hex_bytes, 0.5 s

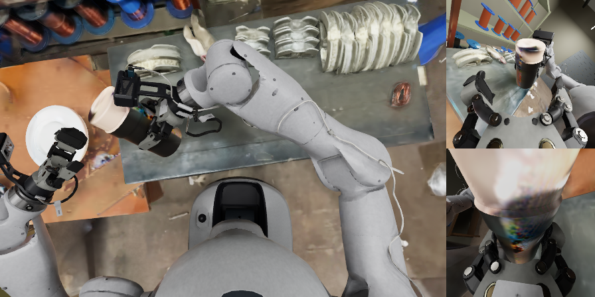R -226 510 50, -83 40 -39, -15 52 84, 96. L -348 468 16, 70 -2 71, 52 -68 -52, 120. Camera 836, -8 100 1, 100 8 0

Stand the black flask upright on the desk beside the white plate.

8487FE8688497EE8108AF8158328547D77A882A000
